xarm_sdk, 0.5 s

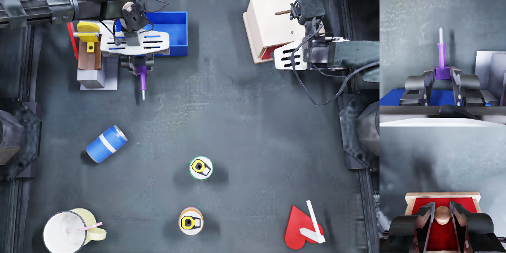R 192 -252 49, 41 7 -91, -16 99 1, 22. L 165 117 40, -21 -1 -98, -1 100 -1, 23. Camera -108 3 744, 18 0 -98, -2 -100 0
right.set_servo_cartesian([191.9, -251.7, 48.7, 179.6, 24.5, -170.9])
right.set_gripper_position(293)
left.set_servo_cartesian([164.8, 117.4, 39.7, -179.3, -11.9, -179.7])
left.set_gripper_position(314)

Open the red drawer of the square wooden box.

right.set_servo_cartesian([191.4, -252.0, 48.7, 179.6, 24.4, -170.8])
right.set_gripper_position(0)
left.set_servo_cartesian([165.8, 120.4, 12.6, -180.1, -11.8, -179.6])
left.set_gripper_position(0)
